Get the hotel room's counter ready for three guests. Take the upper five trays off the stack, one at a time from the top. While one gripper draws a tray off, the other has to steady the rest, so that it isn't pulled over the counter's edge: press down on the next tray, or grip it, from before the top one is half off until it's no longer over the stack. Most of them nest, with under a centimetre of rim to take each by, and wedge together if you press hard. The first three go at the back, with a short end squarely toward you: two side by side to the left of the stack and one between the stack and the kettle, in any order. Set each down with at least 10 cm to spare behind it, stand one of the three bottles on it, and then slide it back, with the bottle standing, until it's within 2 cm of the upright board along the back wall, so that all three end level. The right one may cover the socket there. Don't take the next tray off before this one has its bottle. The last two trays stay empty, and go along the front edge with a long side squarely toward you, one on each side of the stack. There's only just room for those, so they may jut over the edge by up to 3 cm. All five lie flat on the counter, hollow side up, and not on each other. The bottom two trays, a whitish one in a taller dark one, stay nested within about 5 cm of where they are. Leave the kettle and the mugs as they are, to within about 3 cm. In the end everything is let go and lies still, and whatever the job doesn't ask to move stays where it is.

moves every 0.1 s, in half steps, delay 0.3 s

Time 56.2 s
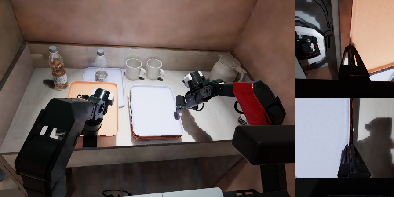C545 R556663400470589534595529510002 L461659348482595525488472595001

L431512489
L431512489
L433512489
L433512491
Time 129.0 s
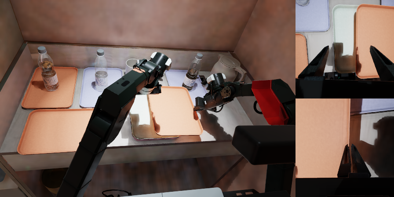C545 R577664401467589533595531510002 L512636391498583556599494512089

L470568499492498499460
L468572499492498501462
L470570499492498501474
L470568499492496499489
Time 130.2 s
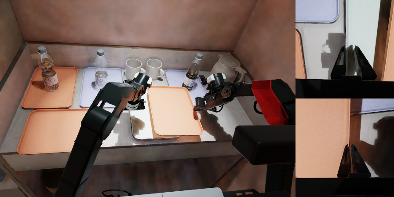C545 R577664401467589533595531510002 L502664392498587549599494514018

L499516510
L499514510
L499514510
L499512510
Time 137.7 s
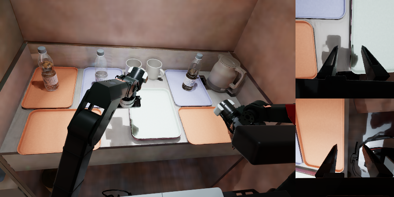C545 R607653356534589531514528405049 L496651384498588548599494515049

R500488502 L491482489
R500494502 L493486489
R500496502 L493484491
R500496502 L493486491
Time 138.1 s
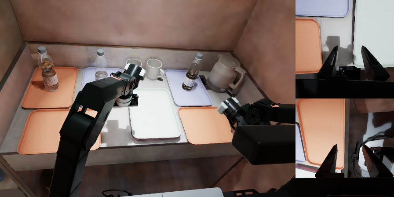C545 R607650355534589532514528405049 L493648381497588547599495515049

R500496502 L493488491
R500496502 L495486491
L495488493
L498494496
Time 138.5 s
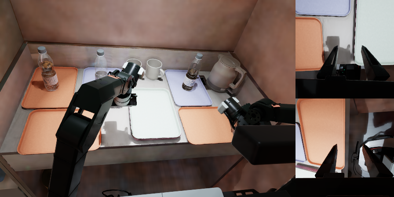C545 R607650355533589532514529405049 L492646379497588547599495515049

hold
hold
hold
hold
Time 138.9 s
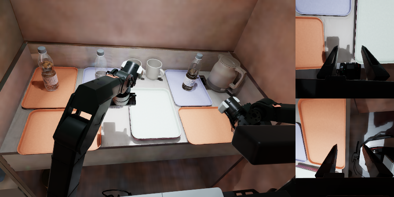C545 R607650356533589532514529405049 L491645378497588547599495515049

hold
hold
hold
hold
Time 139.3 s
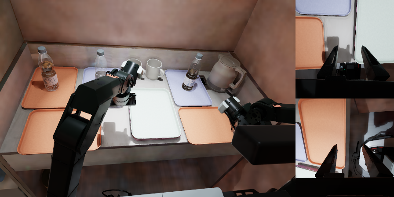C545 R607649356533589532514529405049 L491645378498588547599495515049

hold
hold
hold
hold
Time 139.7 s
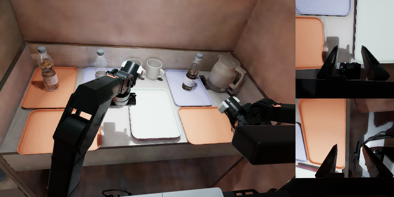C545 R607649356533589532514529405049 L492644378498588547599495515049

hold
hold
hold
hold
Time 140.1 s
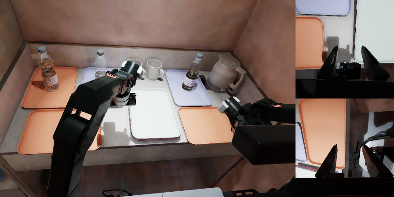C545 R607649356533589532514529405049 L492644378498588547599495515049

done
